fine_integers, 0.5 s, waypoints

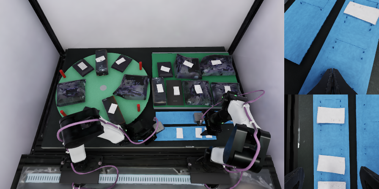R 166 -280 80, -4 45 -89, 100 3 -3, 67. L 161 -61 15, 31 -67 -68, -91 -41 -2, 0. Camera -166 -7 965, 51 2 -86, 2 -100 -2
16637,-28014,8026,-19267,-19693,-4269,6697,16104,-6139,1511,21316,-13876,9469,0

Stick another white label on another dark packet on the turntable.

16480,-28042,4050,-18991,-19847,-4556,6572,15621,-5502,555,21613,-14125,8887,0
